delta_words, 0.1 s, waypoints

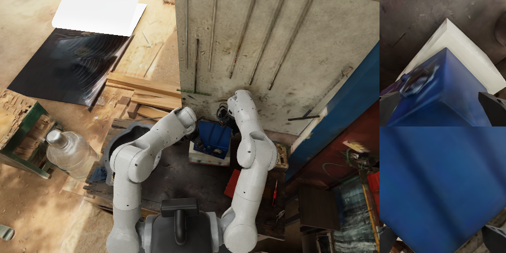R 190 1063 628, -12 99 0, -56 -7 83, 79. L 20 1050 558, 21 97 14, -55 0 84, 79. Camera 1329, -1 86 52, 100 1 0

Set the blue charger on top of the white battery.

R right 1 up 16 away 1 tipaway 0 open 1 L left 4 up 14 near 2 tipaway 0 open 1
